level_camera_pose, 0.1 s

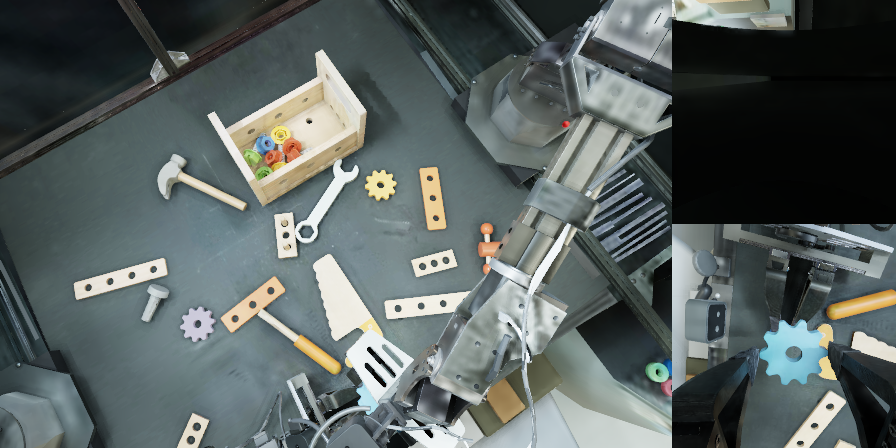R 49 605 -88, -26 94 -24, -68 0 74, 53. L 51 686 -96, 88 17 44, -44 0 90, 9. Camera 713, -1 97 23, 100 1 0
R512651228474594476432500574053 L513672226588517544456500590009

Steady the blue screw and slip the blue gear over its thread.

R514653227475593475431501573038 L513671226588517544456500590002
